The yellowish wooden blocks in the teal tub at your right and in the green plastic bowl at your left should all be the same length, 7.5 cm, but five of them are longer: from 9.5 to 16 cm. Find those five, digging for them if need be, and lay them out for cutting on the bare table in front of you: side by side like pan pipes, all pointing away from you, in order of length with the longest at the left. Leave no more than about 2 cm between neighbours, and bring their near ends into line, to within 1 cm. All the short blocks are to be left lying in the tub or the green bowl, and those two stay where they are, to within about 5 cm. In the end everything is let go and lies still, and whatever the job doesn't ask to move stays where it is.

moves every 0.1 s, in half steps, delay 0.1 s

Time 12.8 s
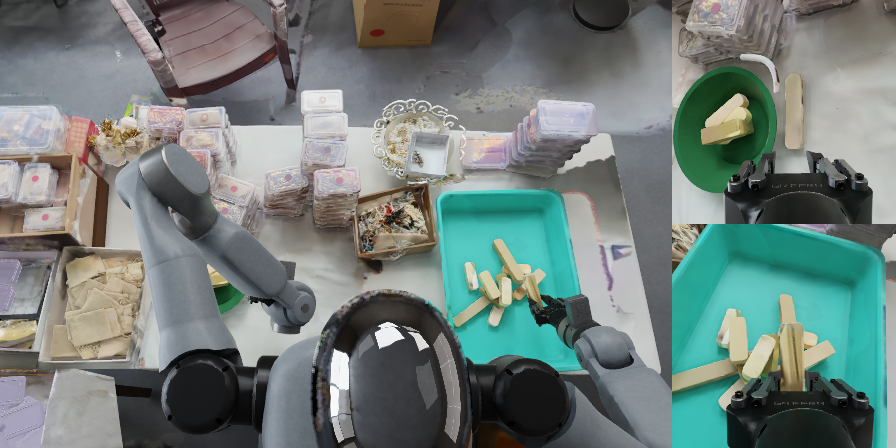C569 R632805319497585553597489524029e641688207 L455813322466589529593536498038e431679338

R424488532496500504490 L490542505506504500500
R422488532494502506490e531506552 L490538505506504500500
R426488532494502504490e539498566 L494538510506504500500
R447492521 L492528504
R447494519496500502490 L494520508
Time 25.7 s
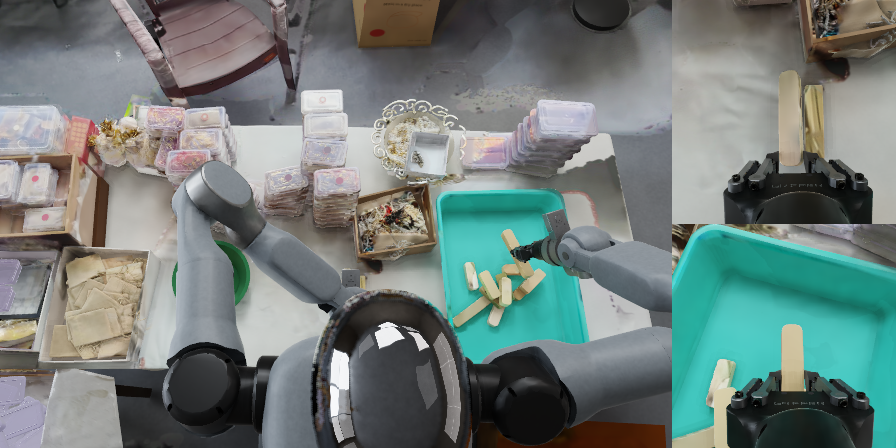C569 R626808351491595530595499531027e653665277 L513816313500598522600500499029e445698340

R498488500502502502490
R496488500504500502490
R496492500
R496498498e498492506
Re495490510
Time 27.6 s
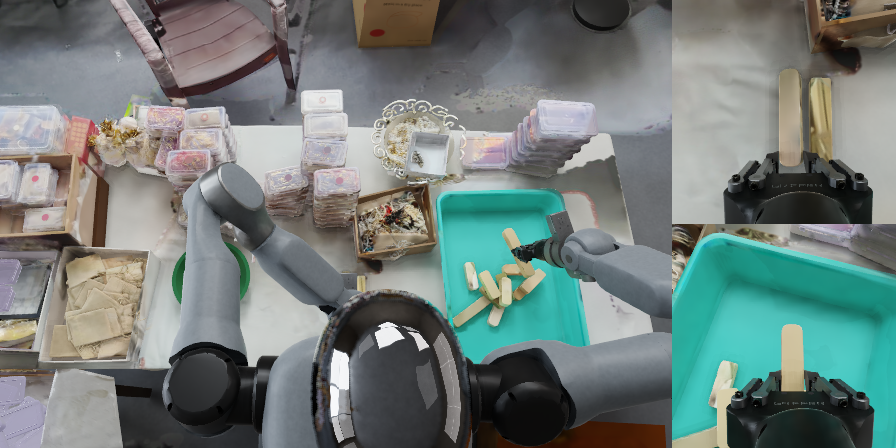C569 R625806351491594532595499530027e654665274 L512827313500598521600500500029e450700341

R427488486502504504490 L500512502500500500514
R427488484500506502490 L500504502502500500508
R423488486500504502490
R423488484500504502490
R423490486502504500490
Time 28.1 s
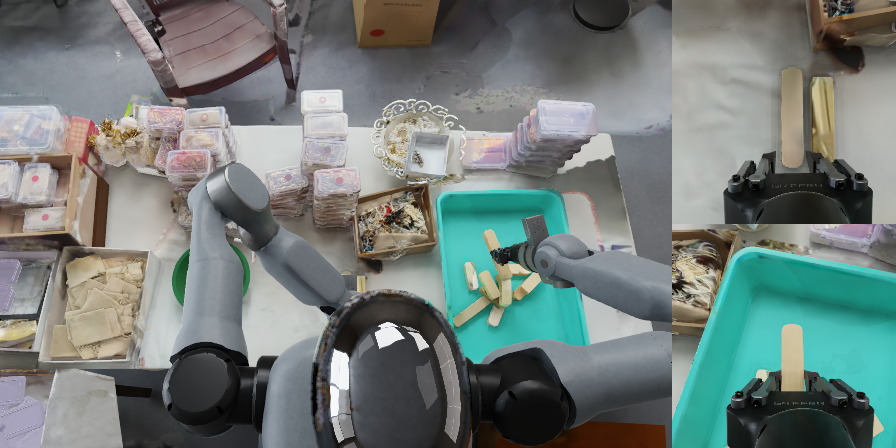C569 R609803348491594534597500525027e653665275 L512829313500598522600500500037e453700341

R423490484
R423492482498502502490e490508536 L500486498
R425494484498504502490e488508543 L500472496
R423494486500504502490 L500466494e470504496
R423498484498502500490 L498458496498500500504e454502494
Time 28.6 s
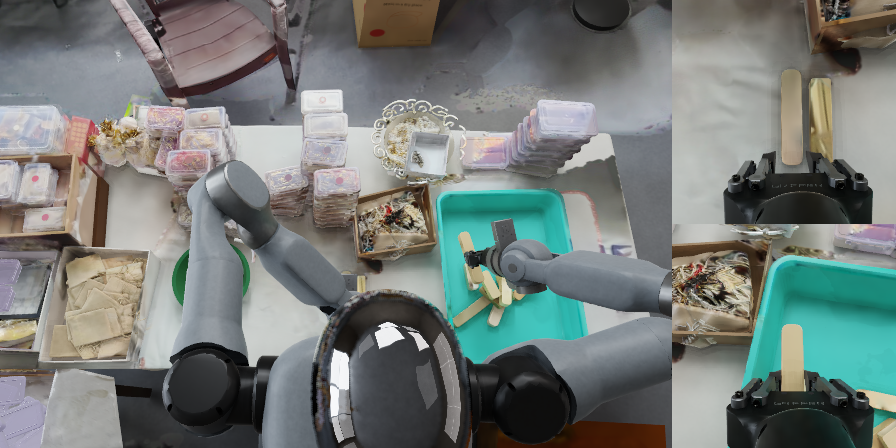C569 R591800345493593535598500520027e651666285 L512825313500597522600500500037e452697341

R423500484496502500490 L492450494494500500500
R423500486496502500490 L494444498496504500500
R425502486494504500490 L473458515498510498500
R425506486494504500490 L453472528498516496500e424454490
R425506488496502500490 L438480535500518498500e421444486
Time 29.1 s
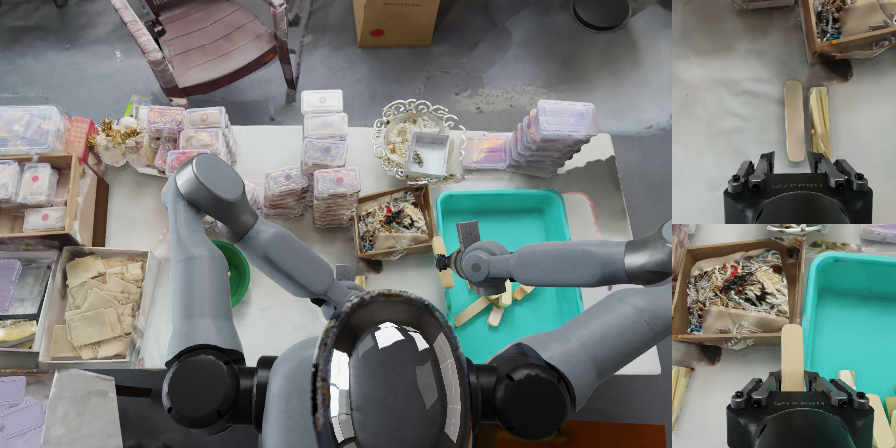C569 R574800342495595532599500515027e643667302 L510815314502598520600499496040e442692341

R425506486494502500490 L440484531498518498500
R425506486494502500490 L440486535498518498500
R424506490496502500490e449534557 L436488539498518498500
R456504496e470524533 L461492520500510500500e473454487
R454506494498502500490 L461492520502510500500e477456487
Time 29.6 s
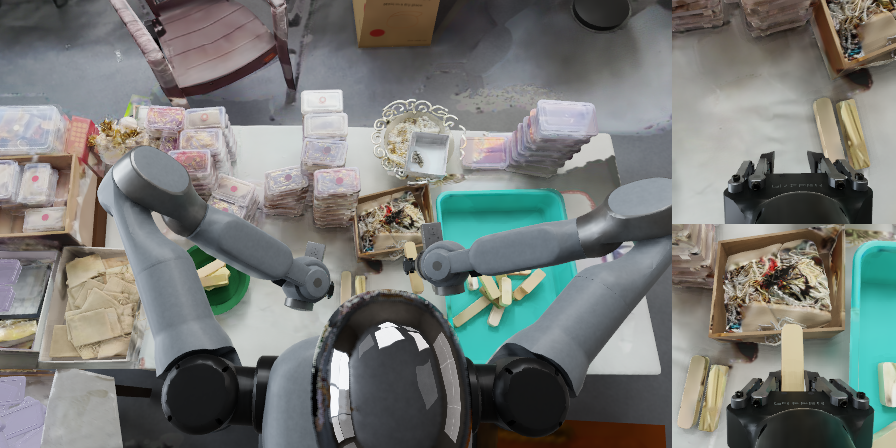C569 R554802338496596528599500512027e629673320 L494811325507598518598497479040e422677335

R444508491498506500490 L453490526502518496500
R425506488 L432490537504518496500
R456504494e452506536 L459494520502510498500
R456506492500502500490e444504537 L457494514502508498500
R446506493 L445490517502516494500
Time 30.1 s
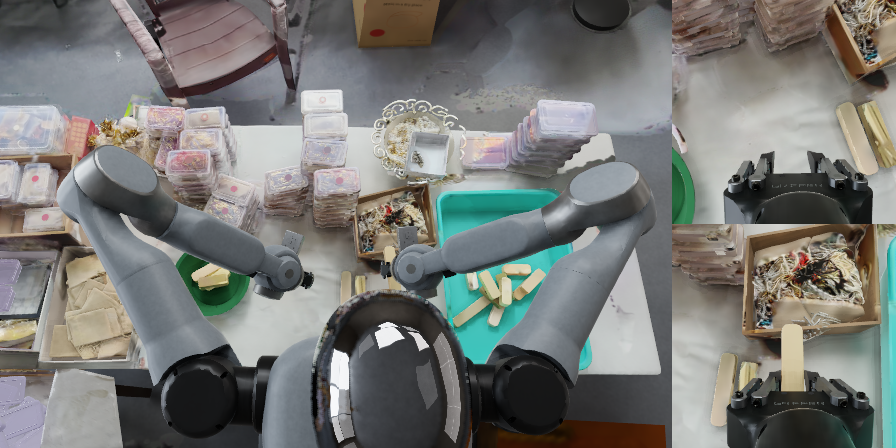C569 R541803336497596527600501508027e617678329 L483809331513597520594495466040e412667328

R427508486500502500490 L427490522502518496500
R456506494 L457494514502510498500
R456506492500502500490 L453496512504508498500
R444508489502506500490e433518527 L441492511504516492500
R423508484e418526528 L423494510504516494500
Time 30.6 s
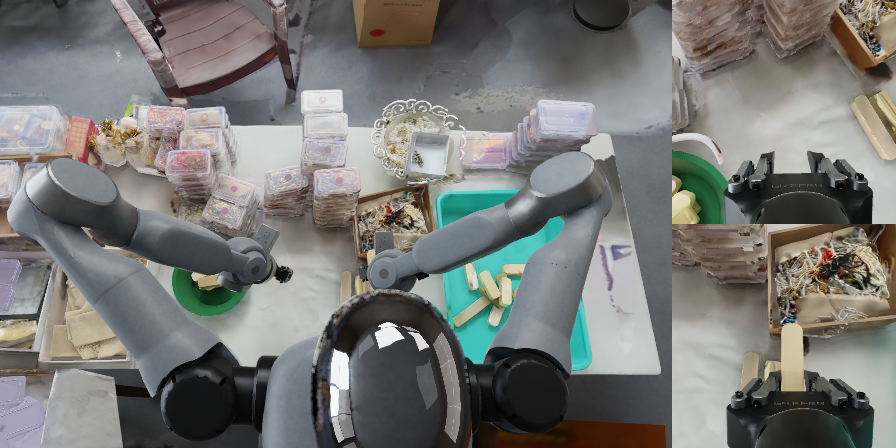C569 R529804333499596527600500505027e603683337 L470806335521596520587491452040e401660318

R454504492 L451496510504508498500
R458512494500502500490 L454498506502508496500e464494452
R448522491500506498490 L442494505502516492500e453492436
R431526486502504500490 L417498508504514494500
R458516494e466538502 L449498509504508498500
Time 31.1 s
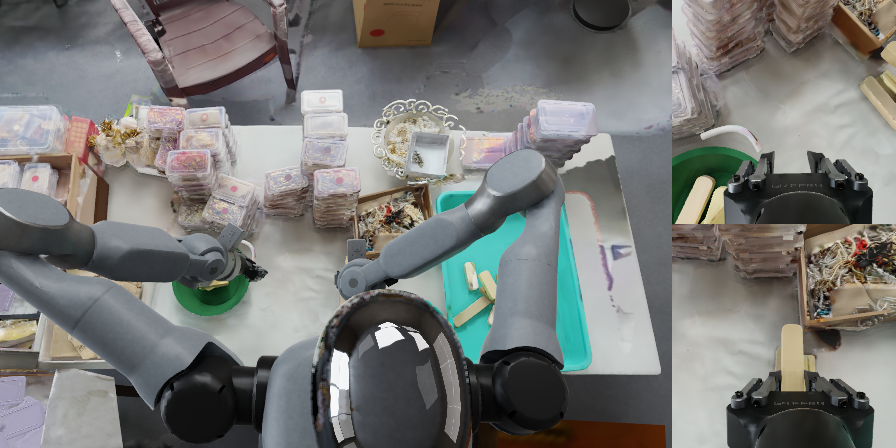C569 R514807330499596528600500503027e588690341 L456805336529594520579488440040e391656304

R466528496e474544497 L451504510500508498500
R460546498500506500490 L443504509500516496500
R450556495 L417510518500516498500
R470534498 L449506511500508498500
R492512502 L449512517500508502500e492510492
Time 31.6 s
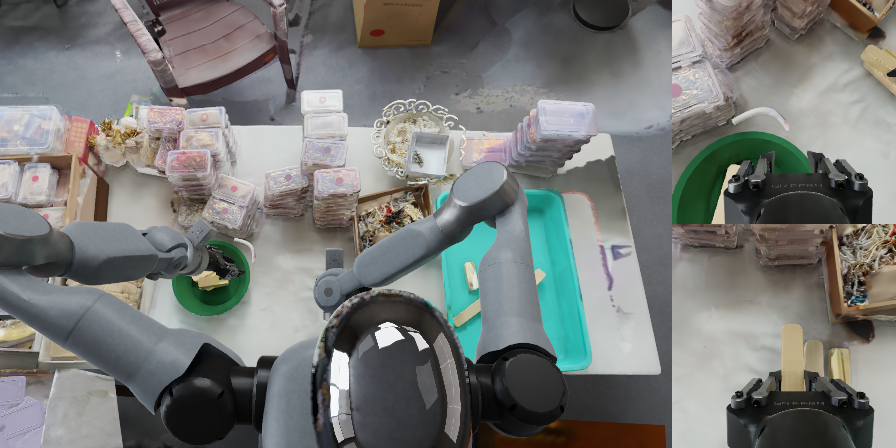C569 R504816328500596528600500501027e577700341 L442806338534593516570486430040e387653298

L443518513496516500500e494516500
L431522523498516500500
L451514522500510500500
L461512516500508502500
L469512514500510500500
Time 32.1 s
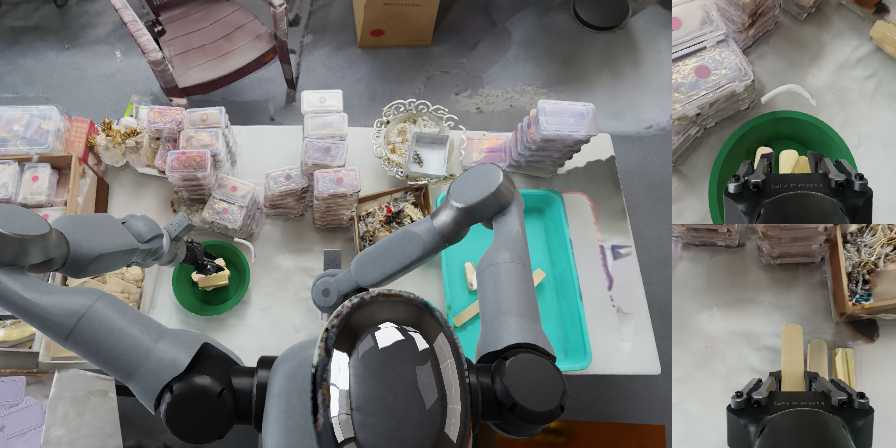C569 R503817328500596529600500500027e576702341 L430810340536593509561484423040e387656299

L467514512500508500500
L471512513500506500500
L479508511500506500500
L484506509
L488504507500504500500
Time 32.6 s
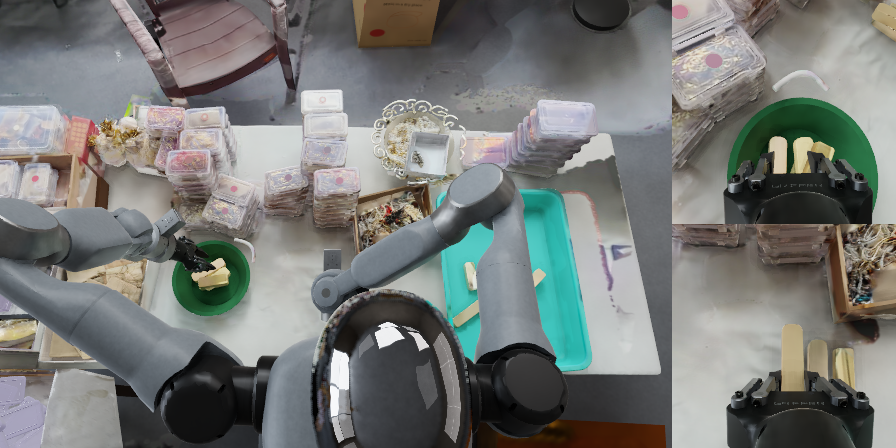C569 R503817328500596529600500500027e576702341 L423813342537593506556483419040e388659302

L490504505
L490504507500502500500
L490504505500504500500
L490504507
L494502508
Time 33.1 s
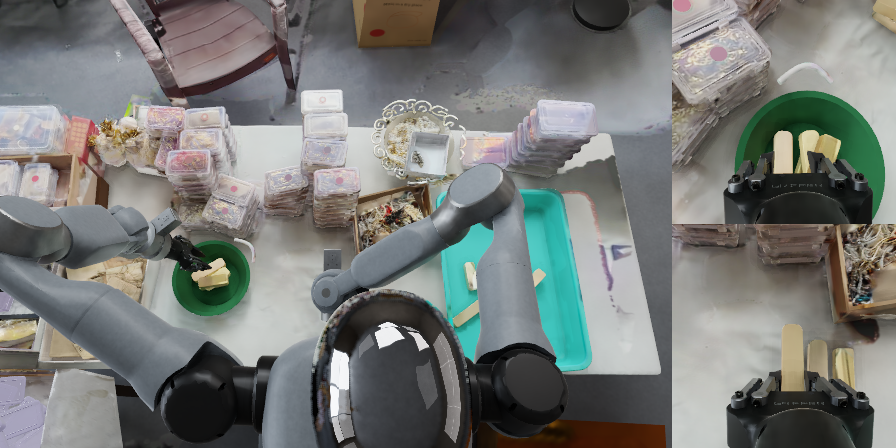C569 R503817328500596529600500500027e576702341 L421814342537593505554483417040e388660303

L498500504
hold
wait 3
R502512500 L500516502496504506500
R504526502502500500490 L498534502491506512500
R504540500 L500542502491504514500
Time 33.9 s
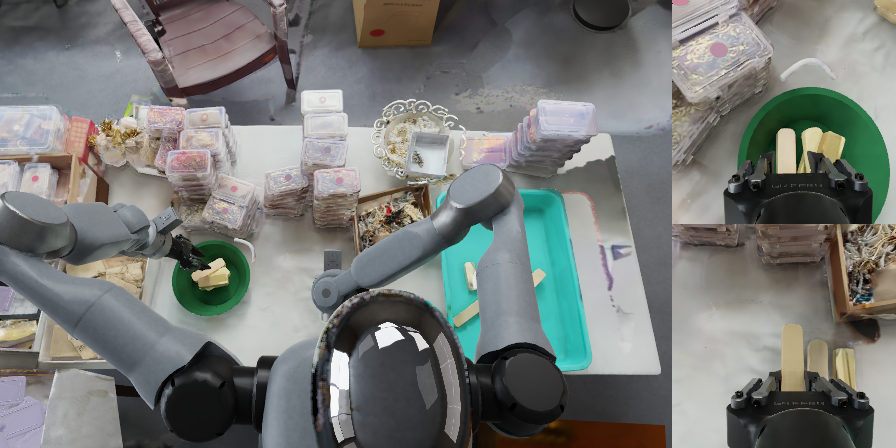C569 R504819329500596529600500500027e576702341 L420817343535594502552482417040e390661306

R498546498 L498546500491502516500
R498538498500500500505 L502544498491502514500
R500528500 L504540500493504512500
R500522500 L500528500498502508500
R498518500 L500516500e500516502
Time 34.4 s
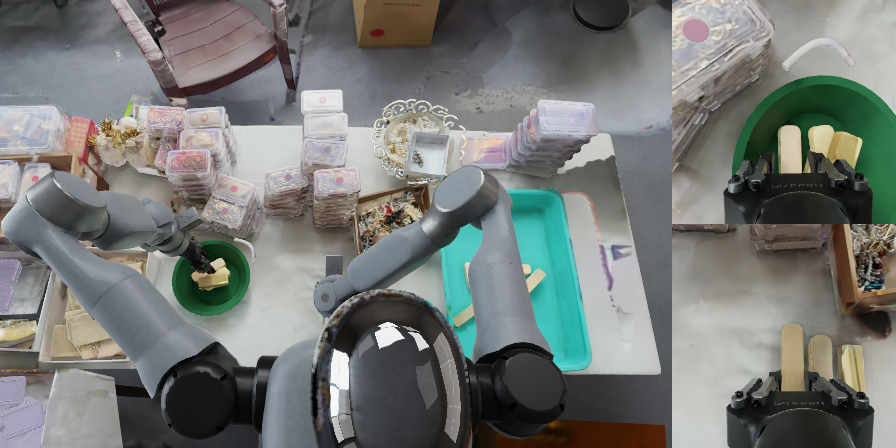C569 R504828329499596529600501499027e570703341 L421827342525597494551482416040e398667317

R498510500500498500514 L498508500500498502460
R498504498500500498508 L498504502500498502460
R496500496500500498505 L496502502500500500472
R494500498 L496502500500500500474
R494500498 L496502500500498502474
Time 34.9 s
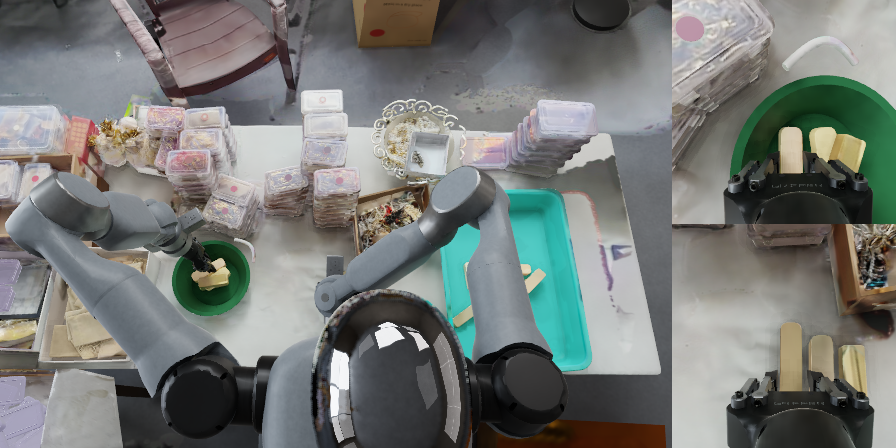C569 R504830329500596529600501499035e569703341 L422828342524597494551482416027e398669317

R494500496 L496502500500498502474
R496500498
hold
R498478496
R498458492
R502438492502498502510e540490502 L496492500
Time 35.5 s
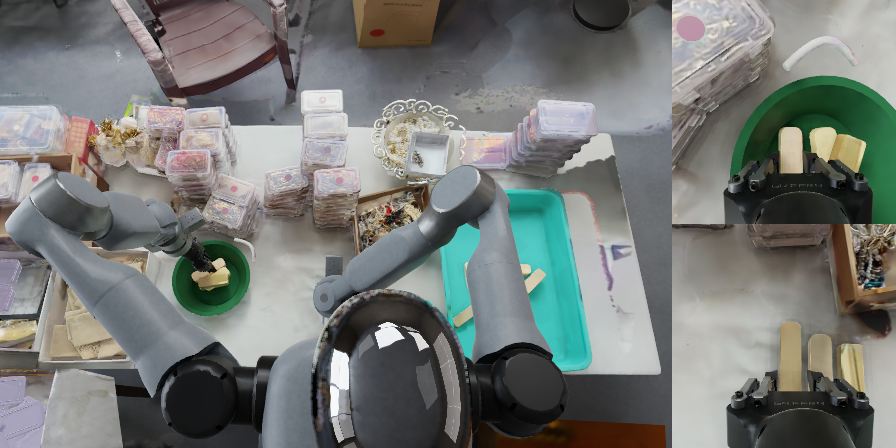C569 R504827328500596529600500499035e570702341 L422828342524597494552482416027e398668317

R512430495502498502510e556488501 L496482500
R516448491498500500507 L498482500
R532466500500496502500 L500474494
R560476511502494500500e568474497 L500464492
R577478514502492498500e578468494 L502458494
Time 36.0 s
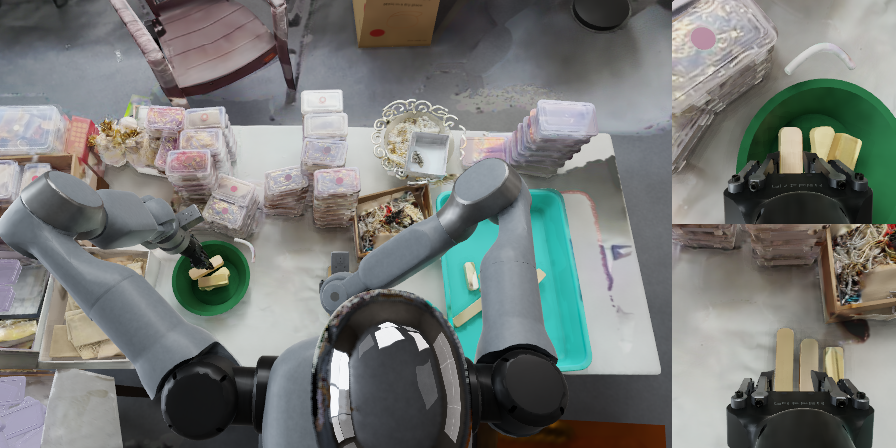C569 R509815328498595530600501502044e579697341 L421824343523597495552483416027e397665315

R550486507 L504472494
R550486509502496500500 L504470494e485482475
R562484511504494502500 L502458492e482474469
R579484514504494500500 L506450498
R554488507e534458494 L506468496
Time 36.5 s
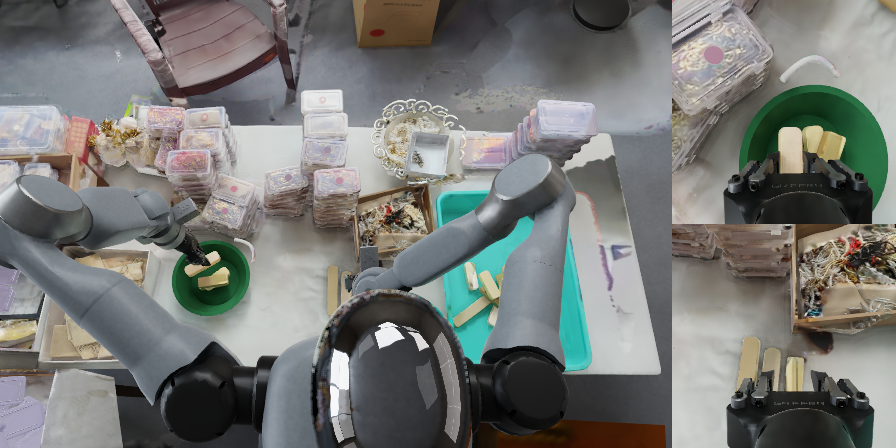C569 R524811331496595532600502508044e595689339 L421814344523597495552483416027e394658310

R552488507502496498500e530454492 L503490490
R561484513502492500500 L501498490
R577484512502494498500 L500500494
R556488511 L500500496
R552490505502496500500 L500500496
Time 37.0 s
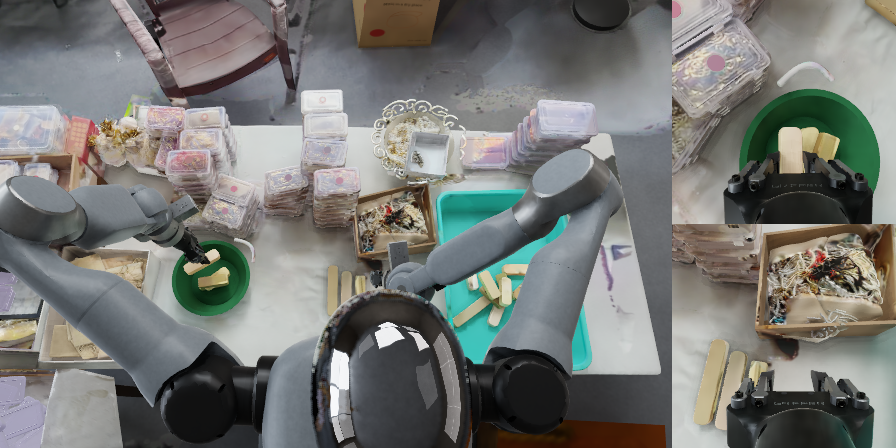C569 R538808334495594534599501513044e607678335 L421811343523597495552483416027e394655308

R562486507502492502500e548450470 L502500494
R580486506502494498500e556446461
R556488507
R554492501500498500500
R562490503502494502500
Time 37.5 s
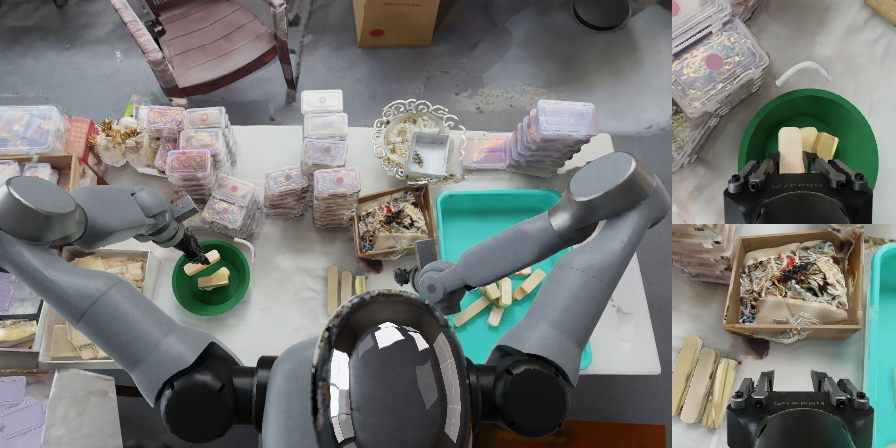C569 R552805335492593535598501519044e618669328 L421811343523597494552483416027e394655308

R580488502502494500500
R556492499
R556492499502498498500
R562492499504494500500
R578492496502496500500e556472431
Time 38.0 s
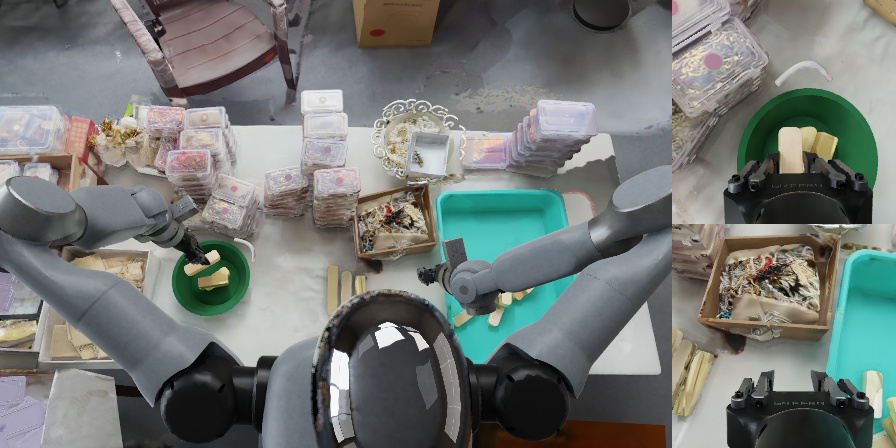C569 R566803336489592537597502525044e629661317 L421811343523597494552483417027e394655308

R556494497e541484448
R556498499502498500500
R564498495504492500500
R583500492504496498500
R556500495
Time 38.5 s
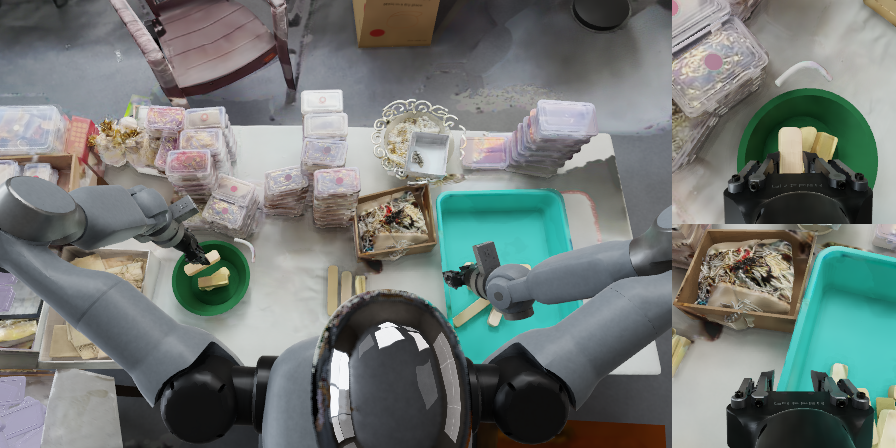C569 R582802334486592538595502531044e638654304 L421811343523597494552483417027e394655308

R554504493502498500500e522490457
R563504489502494500500e525488451
R577510486502496498500
R554506493
R547506490502500500500
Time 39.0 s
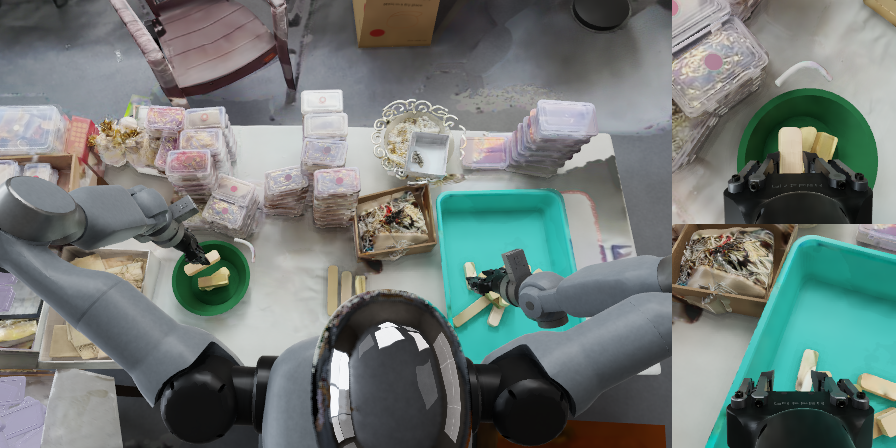C569 R596803332484591538593501536044e642651295 L421811343523597494552483417027e394655308

R539506490502498500500
R539508490500498498500
R530506494502498500500
R524504495e507500484
R522504493500498500500
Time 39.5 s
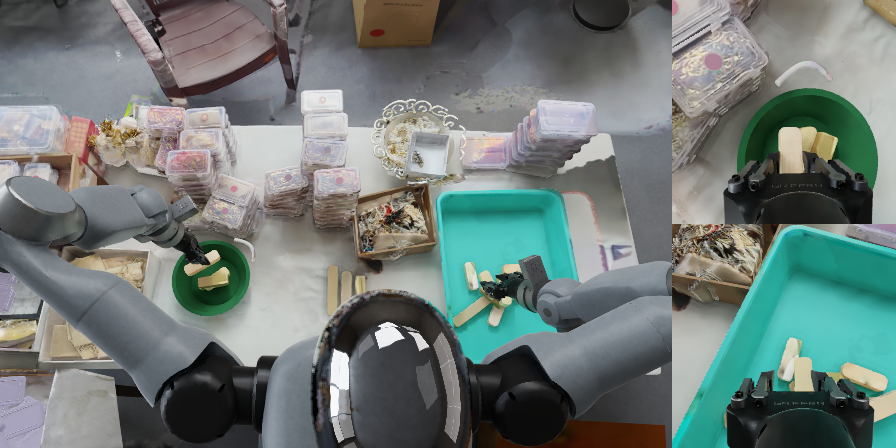C569 R604804330483591539593501538044e643650292 L421811343523597494552483417027e394655308

R516502497
R516502497
R512502499
R510502499
R510502499502498500500
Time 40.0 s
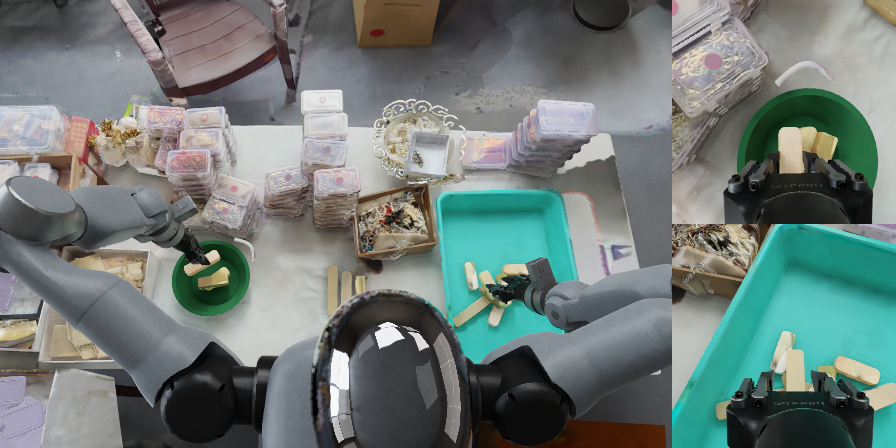C569 R608805328483591539592501539044e644649291 L421811343523597494552483417027e394655308

R508500496
R506500496
hold
hold
hold
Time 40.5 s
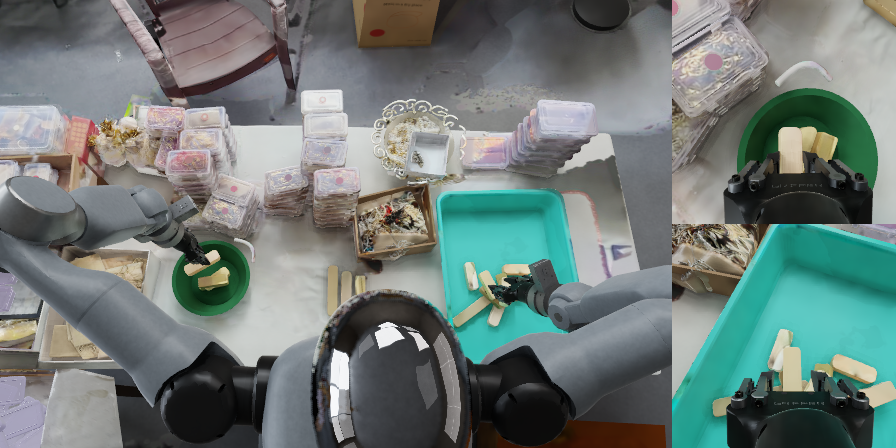C569 R609805328483590539592500540044e644650291 L421811343523597494552483417027e393655307

R500522506 L514492499508496496490
R497546512 L530484498514490491490
R497554514502502500500 L553474491521486487490
R495550516 L567468491527482487490
R498532508 L555476487516488491490
R498518506e508524492 L557480485510490495490
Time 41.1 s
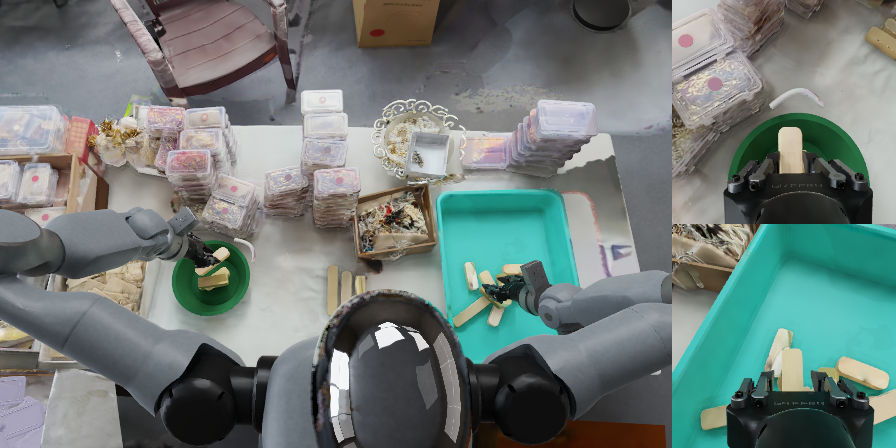C569 R608815331482590540592500539044e648661290 L430806342529595513561492421027e385654294

R498516506e508522492 L560478499514484497490e474516453
R498518506 L573478488514482495490e471526448
R500512502500500500460 L577482488508482498490
R502504500500500500460 L581486492502484502490
R502500500500500500468 L582490494500484502490
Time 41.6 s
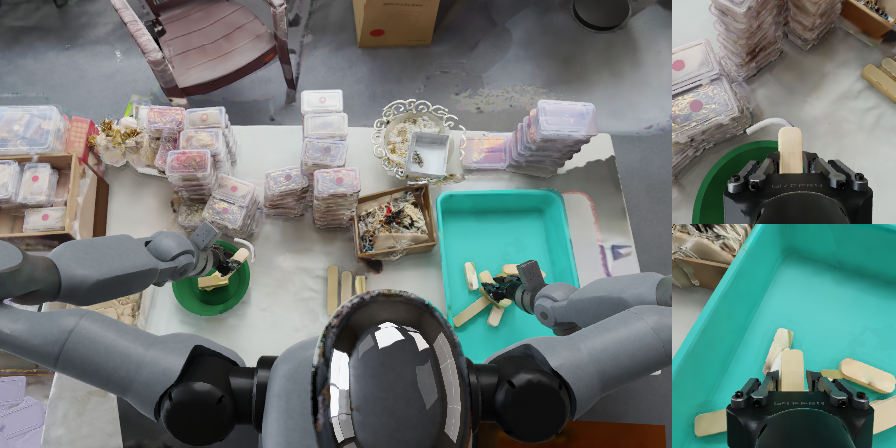C569 R608818332483590540592500539029e649665290 L445802341527593527573499432027e381658287

R500500500500500500475 L554494493500490500490e505520524
R500500500500500500475 L554498493496490504490e516516543
R500500500500500500475 L560504497492482508490
L582500498492486506490
L554502499496492504490
